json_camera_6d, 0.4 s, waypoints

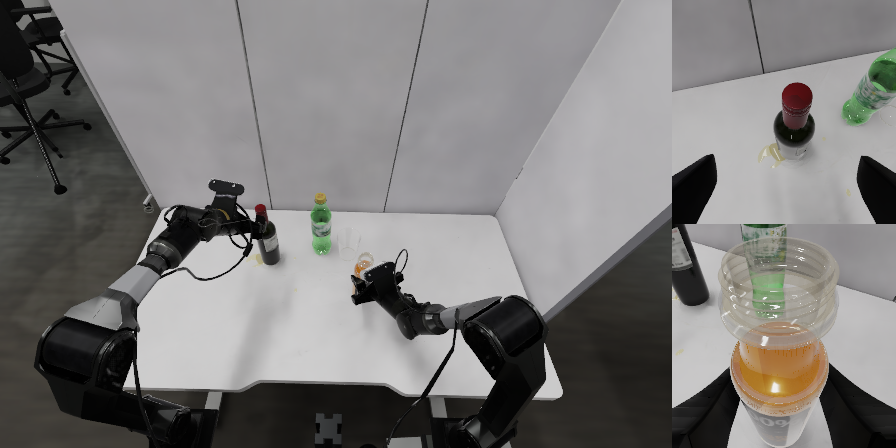R 75 136 904, -44 -33 84, 87 -36 32, 53. L -229 -6 837, 14 -2 99, 97 20 -13, 99. Camera 898, 1 -65 -76
{"right": {"position": [0.075, 0.136, 0.904], "rotation": [-0.200, -0.872, -0.447, 0.874, -0.365, 0.320], "gripper": 0.053}, "left": {"position": [-0.229, -0.006, 0.837], "rotation": [0.194, -0.980, -0.045, 0.971, 0.198, -0.134], "gripper": 0.099}}

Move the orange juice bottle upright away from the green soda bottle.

{"right": {"position": [0.077, 0.149, 0.913], "rotation": [-0.206, -0.880, -0.429, 0.874, -0.363, 0.324], "gripper": 0.050}, "left": {"position": [-0.223, -0.015, 0.844], "rotation": [0.187, -0.980, -0.068, 0.971, 0.195, -0.140], "gripper": 0.099}}
